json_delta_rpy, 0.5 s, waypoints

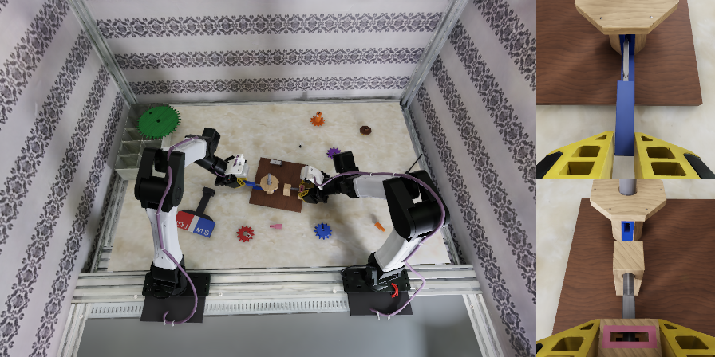R 295 -97 50, 18 80 -58, 98 -22 0, 30. L 342 110 39, -13 -69 -71, -98 22 -3, 10. Camera -177 22 957, 50 0 -87, -2 -100 -1

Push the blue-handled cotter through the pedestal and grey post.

{"right": {"position": {"x": -0.2, "y": 0.0, "z": 0.0}, "rotation": {"roll": 0.1, "pitch": 0.0, "yaw": -0.1}, "grip": 0.20}, "left": {"position": {"x": 0.5, "y": 1.5, "z": 1.3}, "rotation": {"roll": -0.9, "pitch": 1.0, "yaw": 0.0}, "grip": 0.00}}
